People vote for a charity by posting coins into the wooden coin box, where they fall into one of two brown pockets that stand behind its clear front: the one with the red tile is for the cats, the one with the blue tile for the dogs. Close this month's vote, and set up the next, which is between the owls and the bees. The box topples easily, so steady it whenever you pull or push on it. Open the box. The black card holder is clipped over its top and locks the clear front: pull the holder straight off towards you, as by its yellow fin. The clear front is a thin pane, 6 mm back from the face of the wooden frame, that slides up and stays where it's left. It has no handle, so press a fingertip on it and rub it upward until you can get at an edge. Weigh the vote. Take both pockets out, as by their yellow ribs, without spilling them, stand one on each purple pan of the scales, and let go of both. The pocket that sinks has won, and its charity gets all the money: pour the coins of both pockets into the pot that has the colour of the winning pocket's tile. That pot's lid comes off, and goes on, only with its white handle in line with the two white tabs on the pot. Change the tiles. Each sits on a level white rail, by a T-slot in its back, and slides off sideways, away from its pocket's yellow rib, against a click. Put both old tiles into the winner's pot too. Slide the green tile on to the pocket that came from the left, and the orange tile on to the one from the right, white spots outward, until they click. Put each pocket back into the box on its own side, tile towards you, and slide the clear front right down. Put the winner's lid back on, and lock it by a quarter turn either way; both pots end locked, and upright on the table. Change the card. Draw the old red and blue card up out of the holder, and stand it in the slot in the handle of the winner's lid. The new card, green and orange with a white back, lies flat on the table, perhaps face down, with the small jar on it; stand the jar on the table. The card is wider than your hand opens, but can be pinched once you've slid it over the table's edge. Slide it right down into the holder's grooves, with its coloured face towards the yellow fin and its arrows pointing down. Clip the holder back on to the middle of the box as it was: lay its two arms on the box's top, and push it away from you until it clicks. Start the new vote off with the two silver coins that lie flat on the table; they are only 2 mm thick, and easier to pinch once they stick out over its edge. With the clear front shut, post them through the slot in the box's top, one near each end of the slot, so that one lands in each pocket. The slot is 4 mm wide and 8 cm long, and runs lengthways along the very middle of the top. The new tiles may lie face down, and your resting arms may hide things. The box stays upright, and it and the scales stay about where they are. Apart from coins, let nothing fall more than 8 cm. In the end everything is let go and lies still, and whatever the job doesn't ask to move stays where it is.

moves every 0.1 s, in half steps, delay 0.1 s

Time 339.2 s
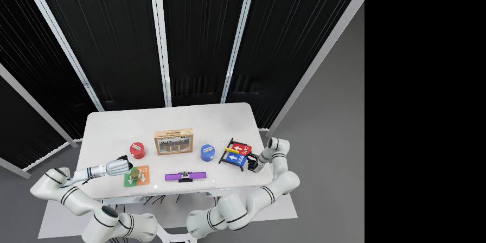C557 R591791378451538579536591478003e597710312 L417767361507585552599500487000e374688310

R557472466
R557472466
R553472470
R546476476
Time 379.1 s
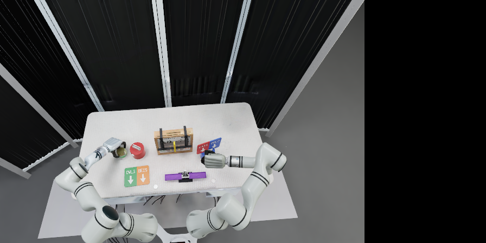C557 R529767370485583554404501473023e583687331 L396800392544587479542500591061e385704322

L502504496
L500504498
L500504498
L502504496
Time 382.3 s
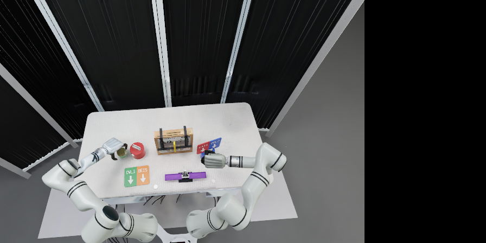C557 R529767370485583554404501473023e583687331 L401786381531593480562496579074e381689318

L523478462517528509500
L527484466517528509500
L526492474519530512500
L528500476517530511500
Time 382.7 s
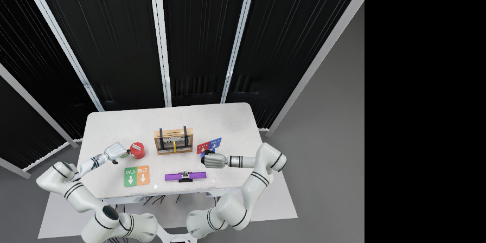C557 R529767370485583554404501473023e583687331 L406784373519597487578493562074e379687316

L529512486517530511500
L533520489517530509500
L533528495517530509500
L534534501517530509500
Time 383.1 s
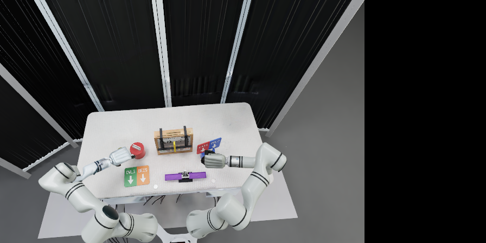C557 R529767370485583554404501473023e583687331 L412788370508600496590494543074e379691317

L532534504515526509500
L530528504513522507500
L524520506511518507500
L516508505508510503500
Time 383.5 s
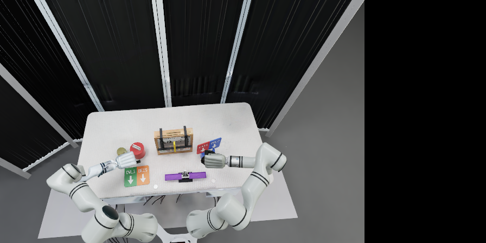C557 R529767370485583554404501473023e583687331 L417795370501600504596498527074e381698319

L511506507506508502500
L511508507508510503500
L514508505508510503500
L512508505506510502500
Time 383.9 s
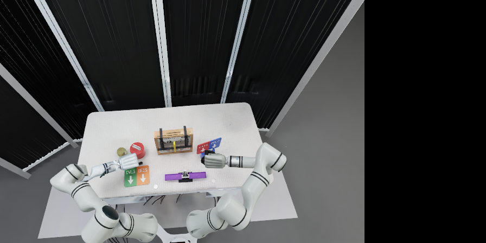C557 R529767370485583554404501473023e583687331 L420797370499600508598499520074e382701320

L510508505506510502500
L512506505506508502500
L510504505506506502500
L506500506
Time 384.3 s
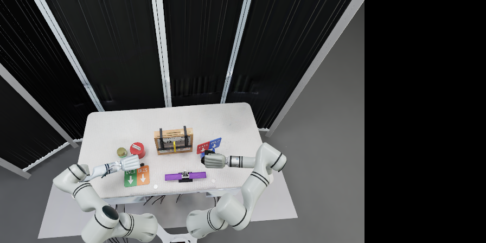C557 R529767370485583554404501473023e583687331 L421799370498599511599500515074e383704321

L502498506
L502496506
L502496506
L502496506
L502496506
L502496506
L502496506
L500496506
L500496504
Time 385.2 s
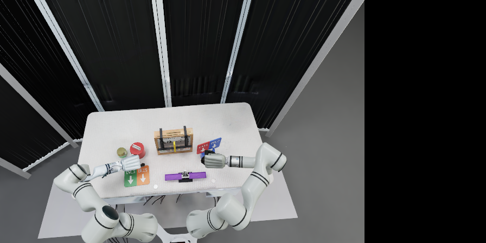C557 R529767370485583554404501473023e583687331 L421799370498599512599501514074e384704321

hold
hold
L502516502
L504534504
L504536498
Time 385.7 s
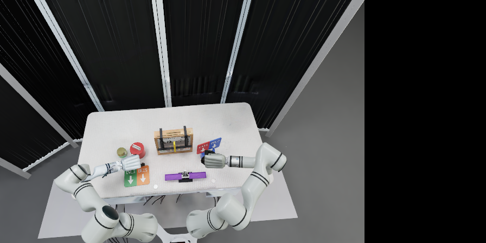C557 R529767370485583554404501473024e583687331 L421802371497599513599501514074e384706321

L502524496
L501512490
L499506482
L501504466
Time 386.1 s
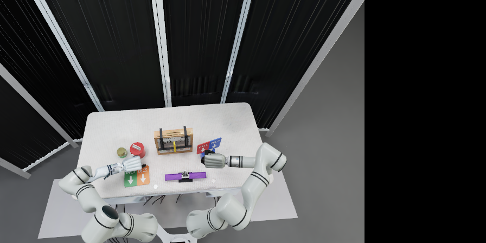C557 R529767370485583554404501473024e583687331 L422805370498599514599500514074e384710320

L499506456
L500506450
L498506450
L498506448
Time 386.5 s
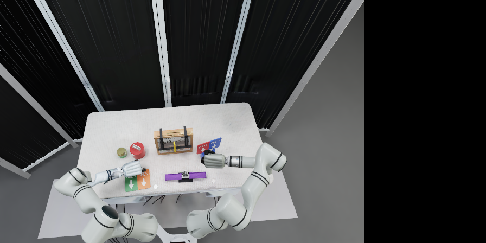C557 R529767370485583554404501473024e583687331 L423804362499599514599499514074e382708318

L498508446
L495508463
L495510465
L495510461
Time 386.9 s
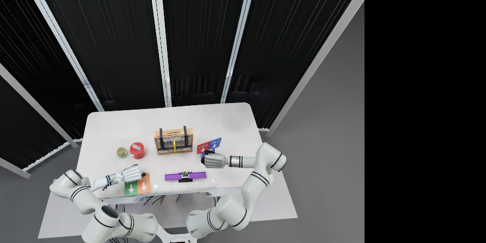C557 R529767370485583554404501473024e583687331 L424804356499599515599499514073e379706315

L497510460
L496510472
L496510474
L496510472
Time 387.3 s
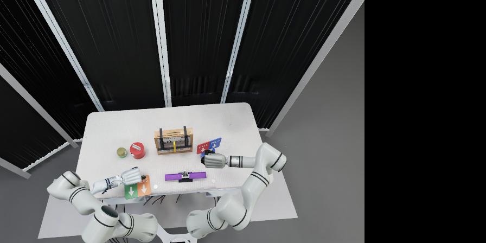C557 R529767370485583554404501473024e583687331 L424804352499599515599499514073e378706314

L494512471
L494512471
L496510472
L496510470
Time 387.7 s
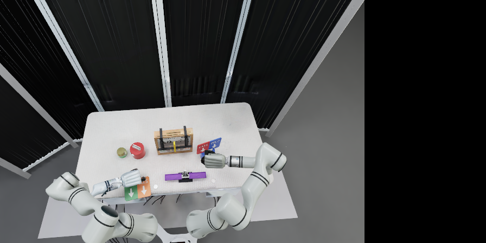C557 R529767370485583554404501473024e583687331 L424804349499599515599499514073e377706313

L496512478
L493512483
L495510486
L495510488
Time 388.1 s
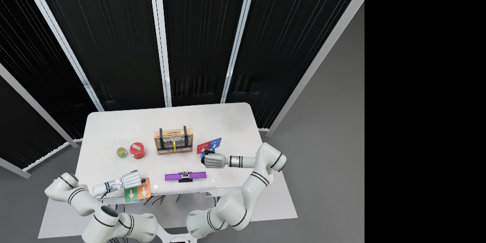C557 R529767370485583554404501473024e583687331 L424804348499599514599499514073e377704312

L495510488
L495510488
L495510488
L495510488
L495510488
L495510488
L495486492
L494462494
L490450495494494494460
L487456489491486487460
L485476483487478483481
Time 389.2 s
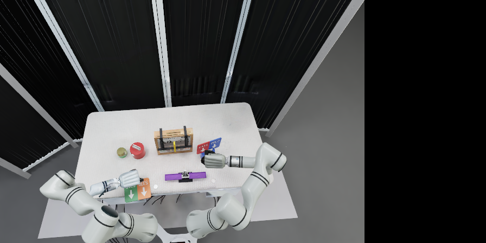C557 R529767370485583554404501473024e583687331 L423796345502600509598496518029e375699311

L483490485483472481495
L481498484484472479500
L483498485484472479500
L483500485484472479500
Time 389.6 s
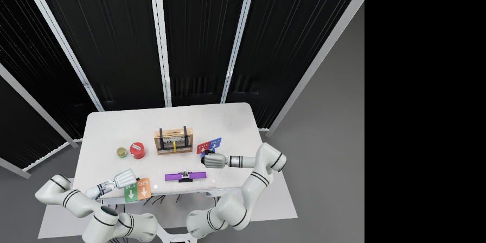C557 R529767370485583554404501473024e583687331 L420794342517599499591485538024e372700307

L485498485484472479500
L483498485484472479500
L483498485484472479500
L483498485486472479500
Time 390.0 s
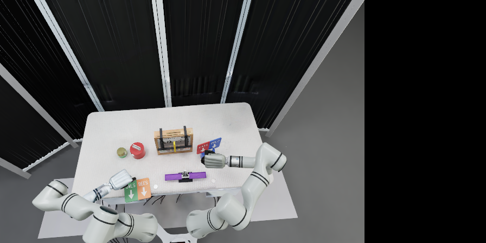C557 R529767370485583554404501473024e583687331 L417794339533594492578477558024e370703301

L483498485484472479500
L483498485484472479500
L483498485484472479500
L485498485484472477500
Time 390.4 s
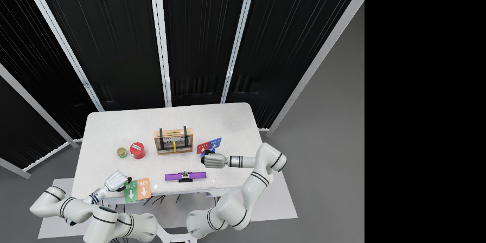C557 R529767370485583554404501473024e583687331 L414793337549586490561474575024e368704296

L485498485484472479500
L485498485484472479500
L483498485484472479500
L481498484484472479500
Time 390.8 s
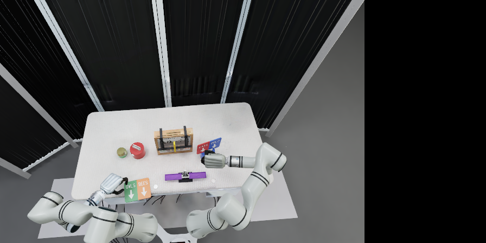C557 R529767370485583554404501473024e583687331 L411793334564576491541475588024e367706292

L483498483484472479500
L483498483484472479500
L485498483484474479500
L487498485486474479500
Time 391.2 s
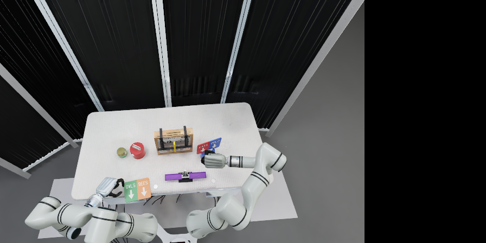C557 R529767370485583554404501473024e583687331 L409792331577564497520481596024e366706287

L489500483484472479500
L491502481484472477500
L493502481484472477500
L497504482486474479500
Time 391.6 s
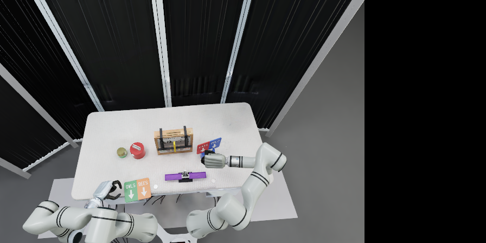C557 R529767370485583554404501473024e583687331 L407792328586550507498491600024e366707284

L501504482488478479500
L501504486491484485500
L501504486491484487500
L503504486489482483500
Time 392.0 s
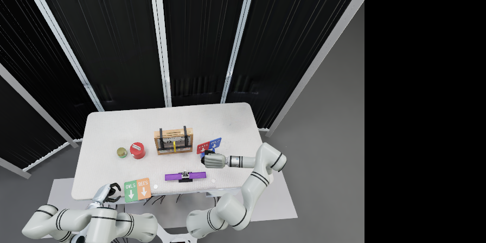C557 R529767370485583554404501473024e583687331 L407792325590540515484498599024e366708281

L503504486489482483500
L503504490495490492500
L500502494
hold
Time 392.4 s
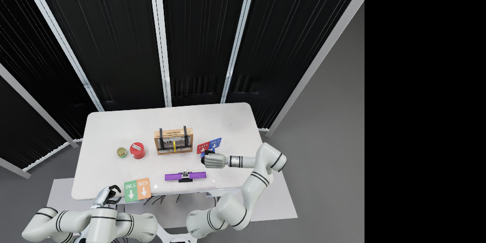C557 R529767370485583554404501473024e583687331 L408793323592534520477504597024e366709278

hold
L503504490493488487500
L508508481488478477500
L512510475486474475500
L514508477486474475500
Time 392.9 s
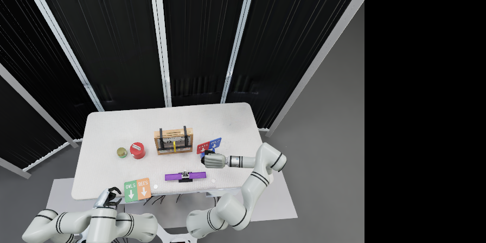C557 R529767370485583554404501473024e583687331 L409794321592524530466514593024e366710276

L514508479486474473500
L514508479486474473500
L514508477486474475500
L516508477486474475500
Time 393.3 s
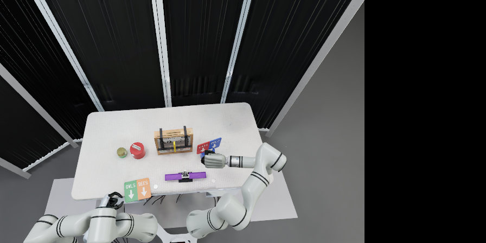C557 R529767370485583554404501473024e583687331 L412795317589511545454530584024e367713272

L514508479486474475500
L514508479486474475500
L514508479486474473500
L516508477486474473500
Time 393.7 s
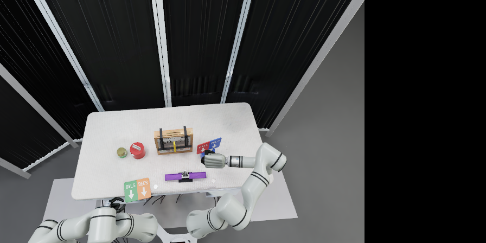C557 R529767370485583554404501473024e583687331 L415796313579499561447547570024e368715267

L516508477486474475500
L514508479486474475500
L513508483486474473500
L513510483488474473500
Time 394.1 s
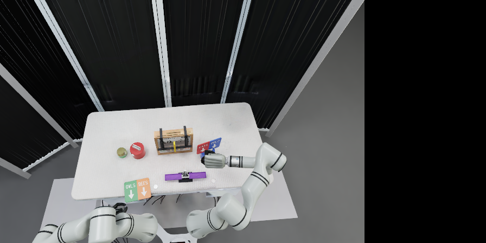C557 R529767370485583554404501473024e583687331 L417798309566492575445563555024e370717264

L513510487488476473500
L513510489488476473500
L510510495488476473500
L510512497490476473500
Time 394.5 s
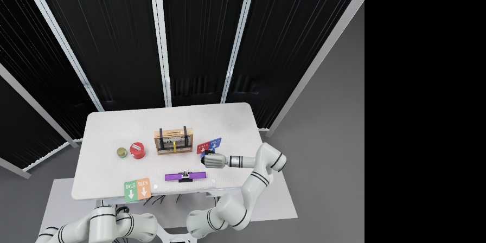C557 R529767370485583554404501473024e583687331 L420799307549487586451577539024e371718262

L510512501492476471500
L510512503490476471500
L508512507492478473500
L507512513492478471500
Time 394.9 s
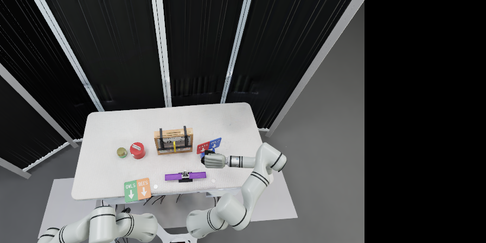C557 R529767370485583554404501473024e583687331 L421802307530485594462589527024e371720262

L507514515494478471500
L505514516494478471500
L507514517494478471500
L505514518494478471500
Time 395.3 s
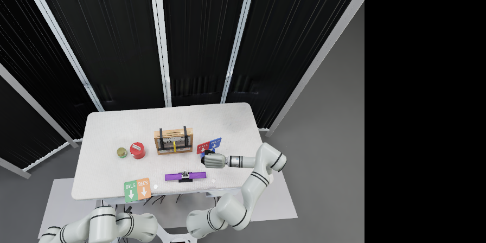C557 R529767370485583554404501473024e583687331 L422804311509485598478596517024e372721263

L505510510497488484500
L503508510497492486500
L503510510495486482500
L503508512497488484500
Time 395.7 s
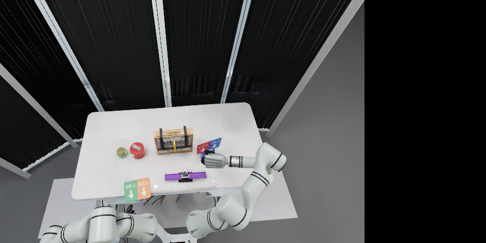C557 R529767370485583554404501473024e583687331 L423806313497487599490599513024e372722264

L503508510497486482500
L503508512497486482500
L507508513497486482500
L505506508499492488500
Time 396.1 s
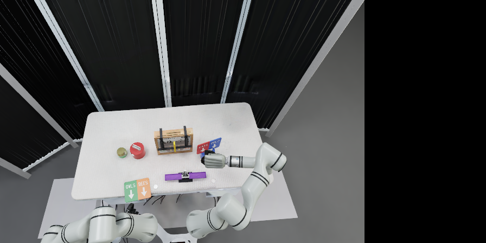C557 R529767370485583554404501473024e583687331 L423808315484491598503599510024e372723265

L504502504
hold
hold
hold
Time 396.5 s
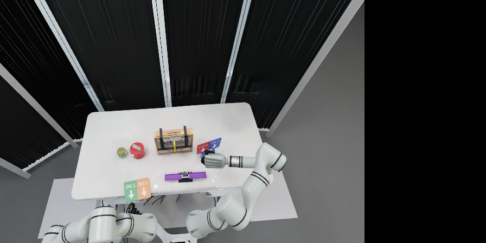C557 R529767370485583554404501473024e583687331 L423808315483491598505599510024e373724265

hold
L505498512
L508498521
L510496523
L509498519
L505498512
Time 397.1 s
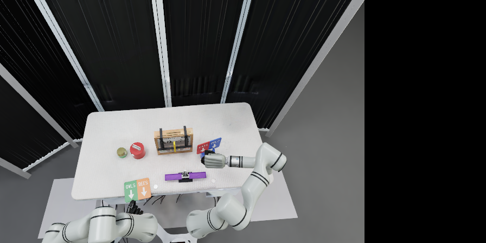C557 R529767370485583554404501473024e583687331 L425808319483491598504599510024e373724267

L505498510
L507498513
L507498513
L503498508
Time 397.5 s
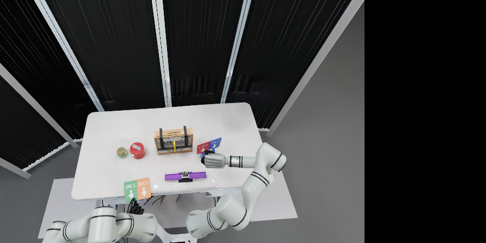C557 R529767370485583554404501473024e583687331 L426808322483491598504599510024e373725269

L500500502
L502500502500500502479
L502500506500500502479
L502498504
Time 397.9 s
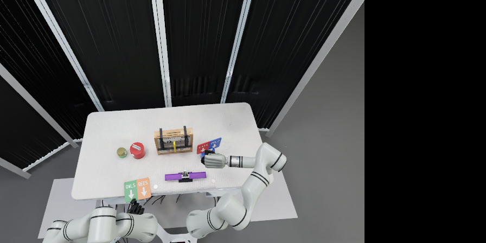C557 R529767370485583554404501473024e583687331 L426808323484491598504599510004e373725270

hold
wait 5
R501490508499512510500 L500486502
R505480516498526520500 L500470502
R505476516496532524500 L499450514
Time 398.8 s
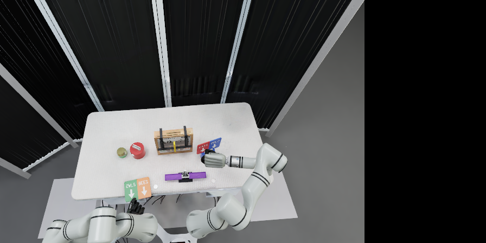C557 R529765372485582555402494481024e584688330 L427804323483491598504599510004e372723271

R505478516496532522500 L498438524
R503486512499518514500 L498458520502500500500
R505488512499520514500 L512468523512506505500
R503480516498528520500 L530464530519510508500
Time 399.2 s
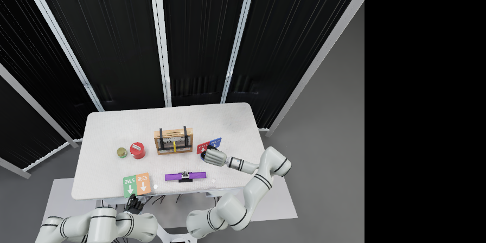C557 R530761375484581557402482498024e588690327 L427795327486488598502599512004e370721272

R505478516496532524500 L547460538527514508500
R507478517496532524500 L553464538529516510500
R503486510499518514500 L530480524518508505500
R501486510499518514500 L532478525518508505500
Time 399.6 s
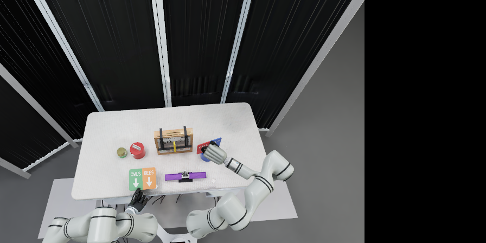C557 R531757378484579559407468517024e590693324 L436789333496471596498596529004e373727273

R503480516498528520500 L544472534527514510500
R503488510497520514500 L534478527520510504500
R503488510497518514500 L532480525520510506500
R503480514498526520500 L546472532527516510500e519526508
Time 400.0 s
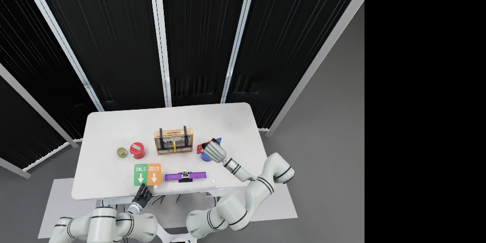C557 R531754380485578560414459531024e591696323 L442785338505458590496590543004e377731274

R501486510499518516500 L534478525520512506500
R489488517491516511500 L534478525518510505500
R476482528485522513500 L546474534525514512500
R478486520489514509500 L534476525520510506500
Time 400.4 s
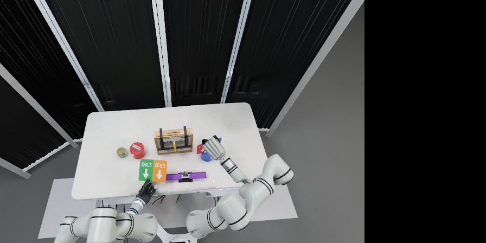C557 R529750384486580559425453546024e591697324 L451779344517444581495582557004e379735276

R468492524486508505500 L529482520516508505500
R451490534478508504500 L534480525519512508500
R447484534477506506500 L536476527522512506500
R451486534478508504500 L534478525521512508500
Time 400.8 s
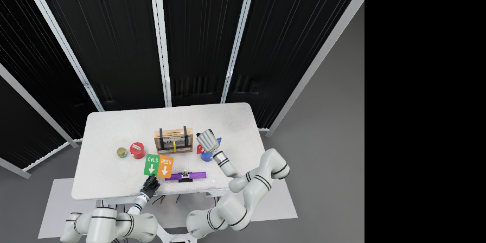C557 R521748390486586548430457557024e586692329 L457776349525436572495574567004e382738281

R445486540476510504500 L534478525521514508500
R445484536478506504500 L532480523521512508500
R445486534476506504500 L530482522521512508500
R443486536474510504500 L532482523523514508500
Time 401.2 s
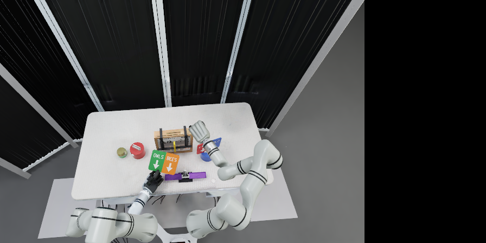C557 R511746398486593533435466568024e577683334 L463772353535428559498563578004e385739286

R447484532478508504500 L527484520519512508500
R453488512476512502500 L529484520523514510500
R454490500470518502500 L532482525529516510500
R456490478470520500500 L534480527531518512500
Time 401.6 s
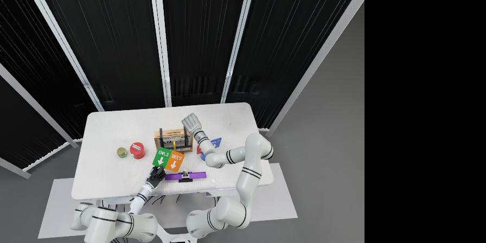C557 R501744402487598516443479580024e565673337 L469769358545422542502548587004e388740293

R469492461472524498500 L534480525531518512500
R474496452472526498500 L521488516519512508500
R474494454472526496500 L510494505508504503500
R474494454470526496500
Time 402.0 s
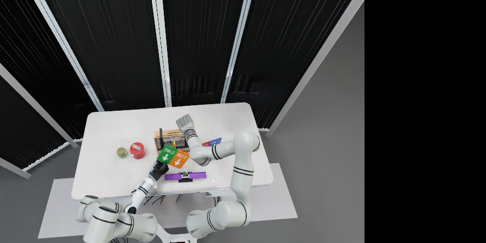C557 R496743393491600498458498591024e551663337 L473767361553420528507536593004e390740298

R472496452470526498500
R472498450472526498500
R472500450470526498500
R474500454472524498500
